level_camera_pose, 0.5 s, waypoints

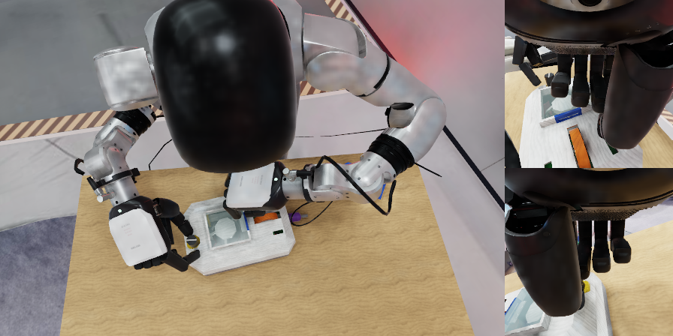R -124 637 111, 56 82 12, 27 -5 -96, 32, tips 4 91 209, -10 171 199, -14 78 131, -32 80 122, -51 87 115. L -3 640 206, 12 94 33, 96 -3 -27, 5, tips -59 -108 196, -68 -152 184, -50 -79 119, -66 -79 108, -83 -84 96. Camera 895, 0 92 40, 100 0 0
R469659278556582512527495404032t500500500i500500500m500500500r500500500l500500500 L499660301512594533596497473005t500500500i500500500m500500500r500500500l500500500

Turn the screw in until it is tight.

R469654278555582519539495408040 L501661302514593534596495473004t500502500i500499500
